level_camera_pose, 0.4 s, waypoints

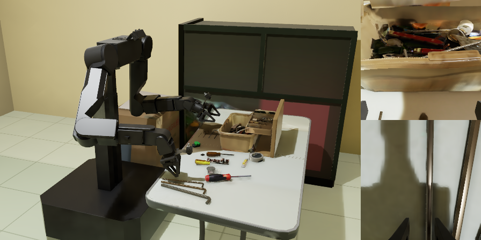R -16 783 1484, 34 94 -6, -20 1 -98, 23. L 194 720 2017, 87 38 -32, -35 0 -94, 99. Camera 818, 0 34 94, 100 0 0
R496696621534594494480501402023 L549680754587538468465500406099

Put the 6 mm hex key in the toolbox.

R496701620531595493478500402025 L548680755587538468465500406099
